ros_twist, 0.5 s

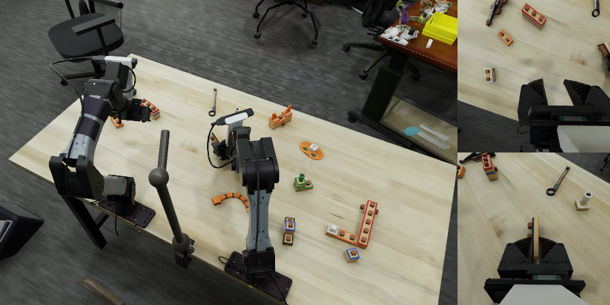R 392 96 33, 49 73 -48, 82 -57 -3, 15. L 218 325 215, 47 17 -87, 33 -94 -1, 51. Camera -382 -345 1064, 56 29 -78, 47 -88 0

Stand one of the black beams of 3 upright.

right_twist: {linear: {x: -0.062, y: -0.072, z: 0.149}, angular: {x: 0.12, y: 0.60, z: 0.10}}
right_gripper: {position: 0.000}
left_twist: {linear: {x: 0.054, y: -0.092, z: -0.009}, angular: {x: 0.17, y: -0.06, z: -0.93}}
left_gripper: {position: 0.051}
